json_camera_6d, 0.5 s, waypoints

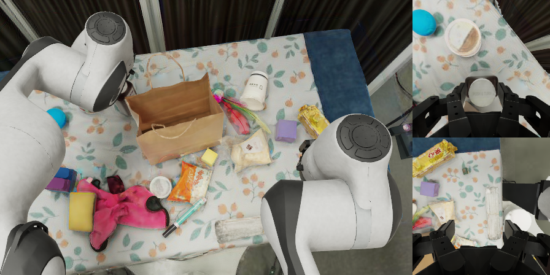R 204 95 842, 1 29 96, 8 95 -29, 72. L -225 -138 1051, -15 17 97, 52 -82 22, 47. Camera 1143, 0 -26 -96
{"right": {"position": [0.204, 0.095, 0.842], "rotation": [0.996, -0.082, 0.018, 0.084, 0.953, -0.290], "gripper": 0.072}, "left": {"position": [-0.225, -0.138, 1.051], "rotation": [-0.840, -0.542, -0.032, 0.522, -0.823, 0.224], "gripper": 0.047}}

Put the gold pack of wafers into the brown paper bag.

{"right": {"position": [0.241, 0.084, 0.886], "rotation": [0.875, -0.484, 0.023, 0.474, 0.844, -0.253], "gripper": 0.068}, "left": {"position": [-0.225, -0.137, 1.050], "rotation": [-0.840, -0.541, -0.031, 0.522, -0.823, 0.224], "gripper": 0.000}}
